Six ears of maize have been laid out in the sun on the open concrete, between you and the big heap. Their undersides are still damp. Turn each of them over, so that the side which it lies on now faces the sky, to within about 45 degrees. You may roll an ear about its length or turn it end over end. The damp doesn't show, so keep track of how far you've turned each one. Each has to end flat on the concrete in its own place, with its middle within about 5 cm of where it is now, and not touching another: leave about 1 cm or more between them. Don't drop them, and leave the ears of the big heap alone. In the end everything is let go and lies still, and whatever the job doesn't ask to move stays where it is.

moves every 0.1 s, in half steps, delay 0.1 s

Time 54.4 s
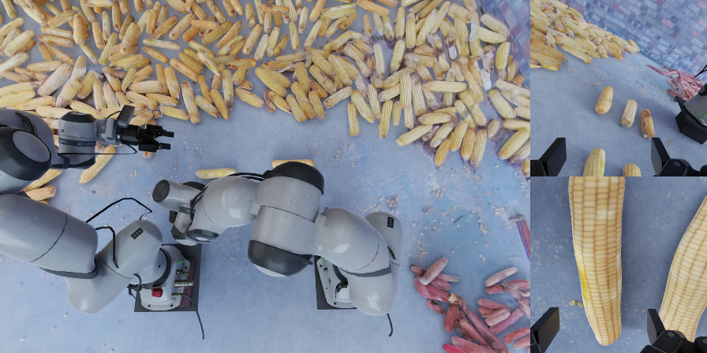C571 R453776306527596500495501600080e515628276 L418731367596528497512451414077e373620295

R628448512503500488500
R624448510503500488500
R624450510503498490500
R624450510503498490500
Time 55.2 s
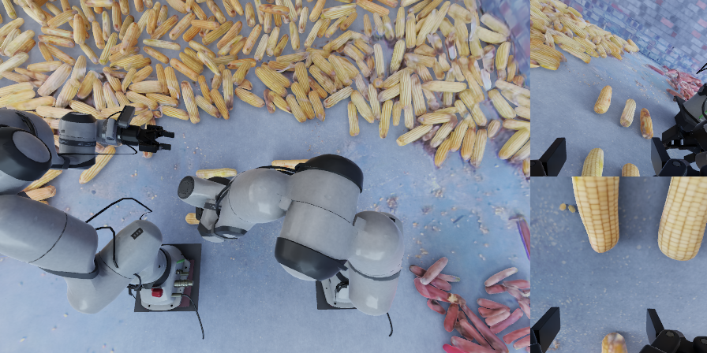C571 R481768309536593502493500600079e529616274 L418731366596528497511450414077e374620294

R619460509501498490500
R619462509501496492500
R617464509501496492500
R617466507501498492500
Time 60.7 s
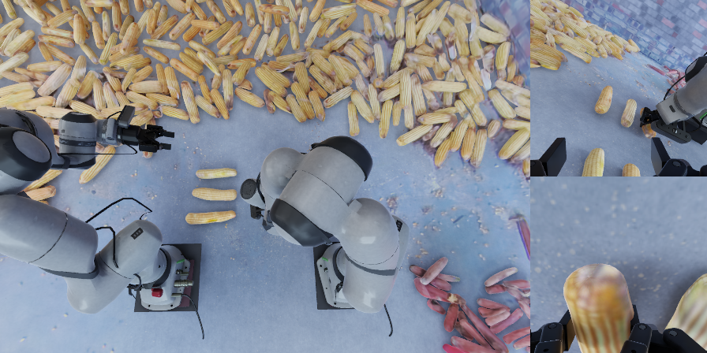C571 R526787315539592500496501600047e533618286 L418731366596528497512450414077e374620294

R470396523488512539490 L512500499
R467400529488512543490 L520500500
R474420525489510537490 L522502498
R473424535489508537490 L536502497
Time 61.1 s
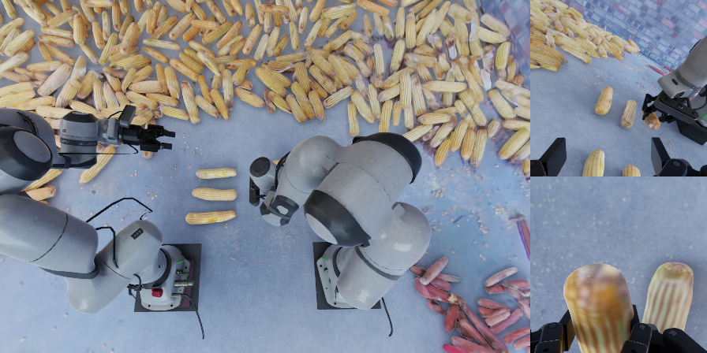C571 R520775321520598493503507600047e547610284 L420731367596528497512450414077e374620295

R470426539490510539490 L548500496
R471436535491508535490 L548500494
R468432543491508537490 L558498493
R462428550490508539490 L566498492
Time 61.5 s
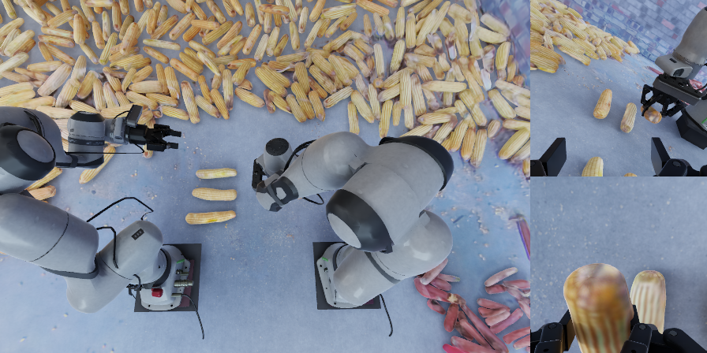C571 R517767327502599488509512599047e554607281 L427732367596527497512450414077e376619296

R464434544491506535490 L558498493
R458430548489506537490 L568498492
R453426551488508541490 L574498493
R456434540487506537490 L564498492
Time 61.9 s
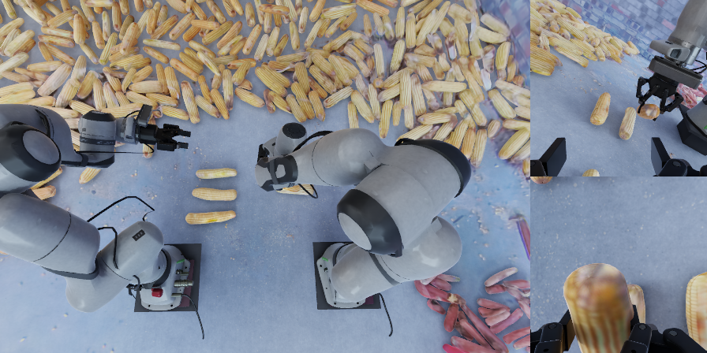C571 R513760335484598485513517598047e558605280 L436732368596527497512449415077e380618296

R454428548488506541490 L571500491
R451426553486508545490 L578500493
R454434543488506539490 L566498492
R455430550490506543490 L573498491
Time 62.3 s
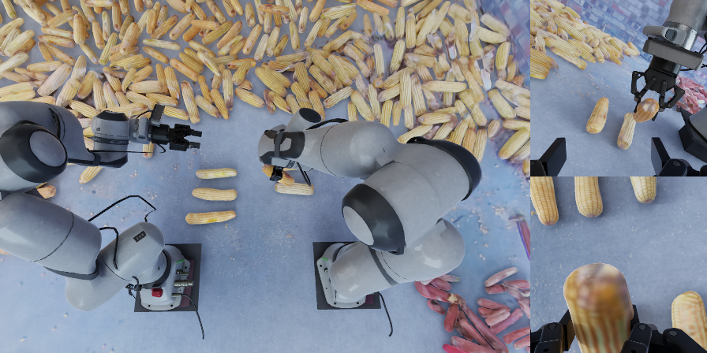C571 R509753342467593482516524596047e561605281 L448732367596527497512448415077e383617297

R453428555488508545490 L578498493
R456438548490506541490 L566498494
R459438554490506543490 L574498493
R457438560490508545490 L580498494
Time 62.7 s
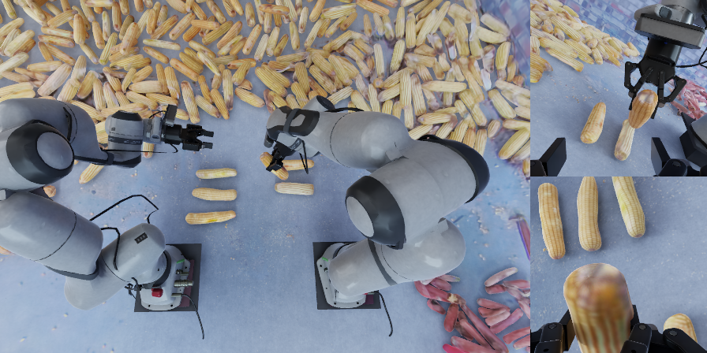C571 R506745349451585481517531593047e563605282 L459732367596528497512448415077e387616298

R459446554492506543490 L572498495506500499500
R461444560492506545490 L578498495506502499500
R462442564492508547490 L582498496508502499500
R463444560492506543490 L574498497508502499500
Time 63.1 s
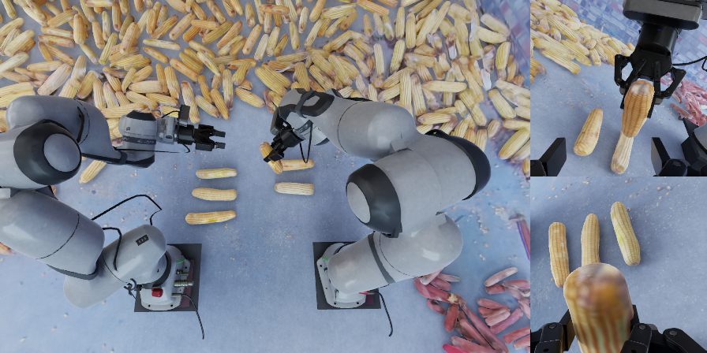C571 R504739356435574480517539590047e564607286 L470732367596528497512448416077e391616300

R468444561494508543490 L576500497508500499500
R469446557494506541490 L572500499506500499500
R471448551496506539490 L566500500506500499500
R474452547497504536490 L558500501506502497500
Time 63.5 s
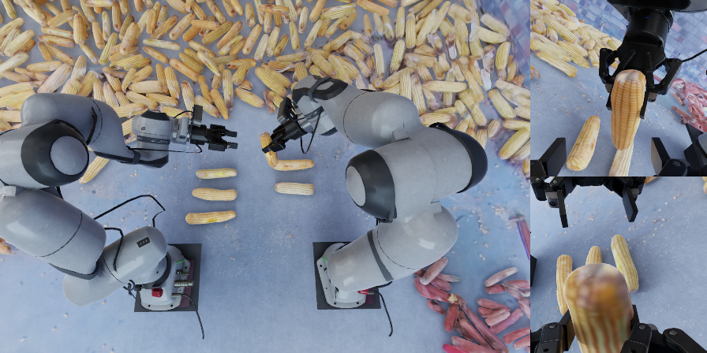C571 R502735363424562482516546587047e565609291 L481732367596529497513448416077e395616301

R476454540499502532490 L548500501506502497500
R475454536501502528490 L541502504506500497500
R477456532500500524490 L535502507506500495500
R477458528502500522490 L531500509508500495500
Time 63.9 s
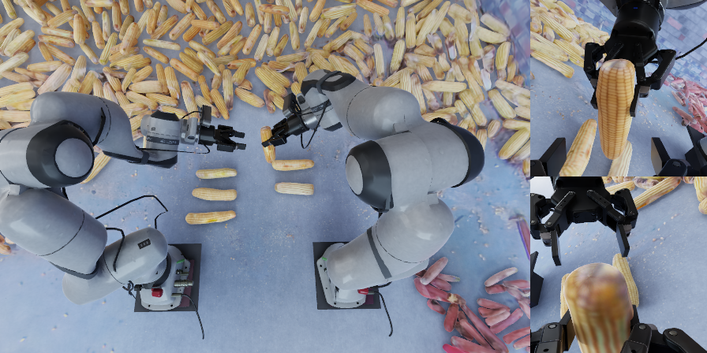C571 R502732367418555483515549586047e566610295 L487732366596529497513448416077e397616301

R478458526502500520490 L529500509508502495500
R480458524502500520490 L527500512508502495500
R480458524502500520490 L529500511506500495500
R480460522504500520490 L527500513506500495500
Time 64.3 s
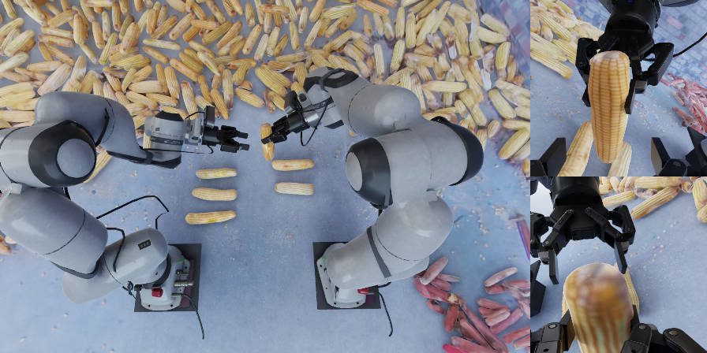C571 R501730369416552483514551585047e566611296 L490732365596529497513448416077e398616302

R482464520504498518490 L521500512506500495500
R481468516503498516490 L515498513508502495500
R481470514505496514490 L511498513508500495500
R481470512505496514490 L509498513508500495500
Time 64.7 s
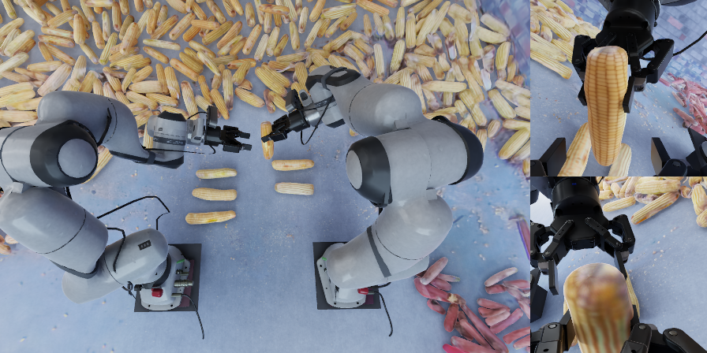C571 R501730370415550484514551585047e567611297 L492732365595530497513448416077e398616302

R481470512505496514490 L509498511506500495500
R485474511503498512490 L509498509506502495500
R491484509503500508490 L507500507
R496494504 L503500506
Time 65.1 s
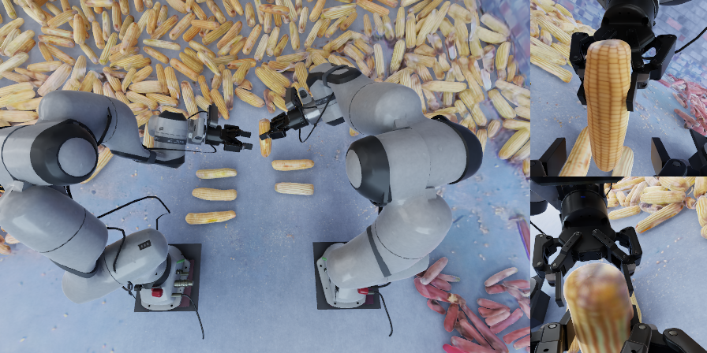C571 R499726371413546483510550586047e567612297 L493732367596528497512450414077e398617303

hold
hold
hold
L498500496
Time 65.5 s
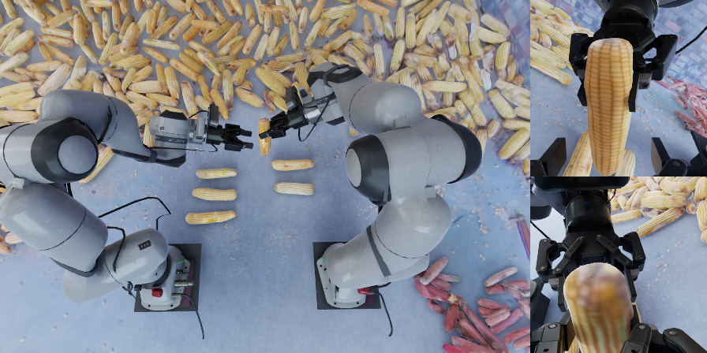C571 R499726371412545484510550586047e567612297 L493732367596527497512450414077e398618304

L498500496
L498500496
L498500496
L498500496
L498500496
L498500496
L524506496
L548514494
L572520493
L586524498
L573522505
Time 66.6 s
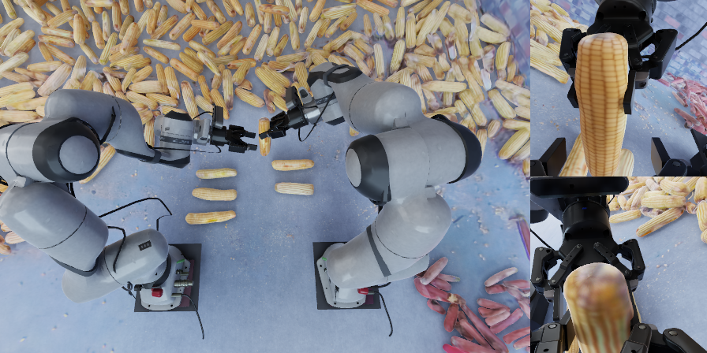C571 R499726371412545484510550586047e567612297 L500733365596529496511451414077e399619306

L553516509
L527510513498496496460
L511506515500494496460
L505504516500494498460
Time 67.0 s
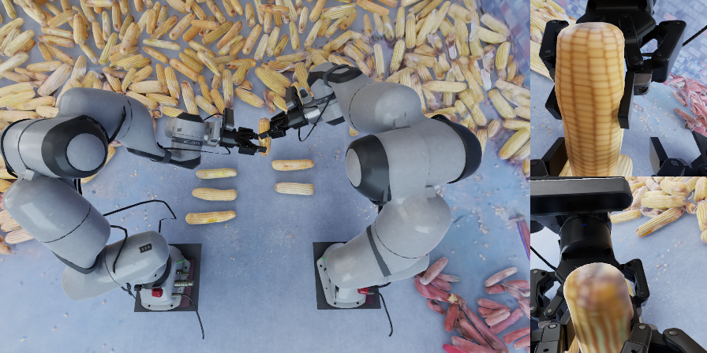C571 R499726371412545484510550586047e567612297 L505735365596529496511451414065e401621308

L507500509500496496460
L512496503499498494460
L516494497497500494460
R506496503500500498532 L512492497497500494460
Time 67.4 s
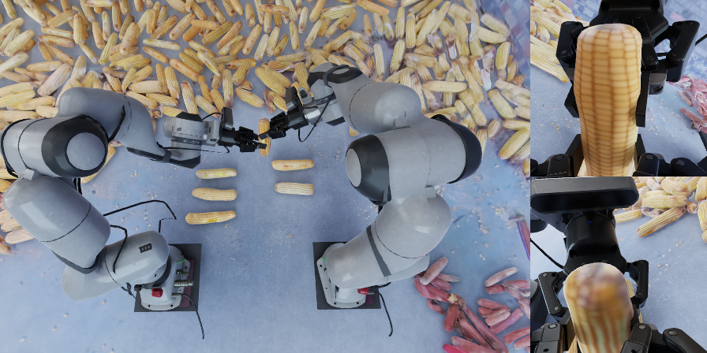C571 R499726371412545483509551586047e567612297 L504736367595530497513451414047e400621309

R510494503500500498532 L508492497497500494460
R523488506500500498532 L495490490500502500490
R535482507500500498524 L481490488501504508490
R549478507500498498514 L468496475504506524490
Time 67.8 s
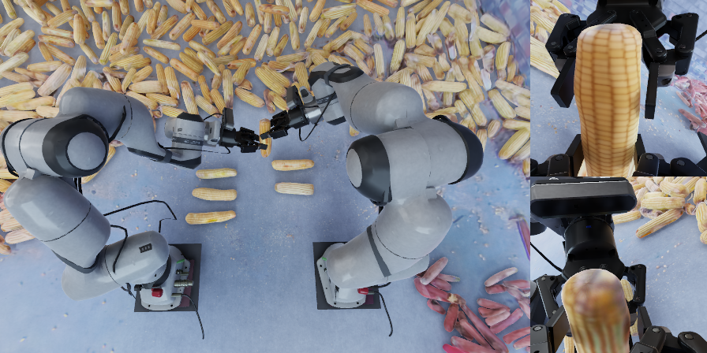C571 R501724372412545485511550586073e568611297 L505736366595530497513451414047e401621308

R558474503498496498506 L456500460506512540490
R576484499 L457510448507512550490
R590496496496494498500 L464512441505512552490
R592506495496494500500 L472514442505510550490
